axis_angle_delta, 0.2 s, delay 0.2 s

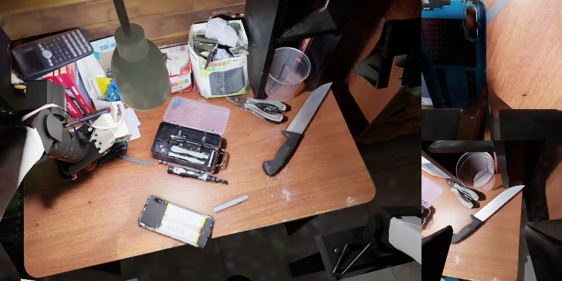R 268 -312 285, 80 16 -57, 8 -98 -16, 87. L 291 258 55, 13 -32 -94, -95 -29 -4, 2. Camera -23 57 762, 40 -9 -91, -22 -98 0

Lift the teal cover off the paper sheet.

right position: -1.0 5.5 -1.6; rotation: 0.89 0.15 0.44 14.9
left position: -2.7 -2.5 3.3; rotation: -0.87 0.32 0.38 13.8; gripper: 0.0
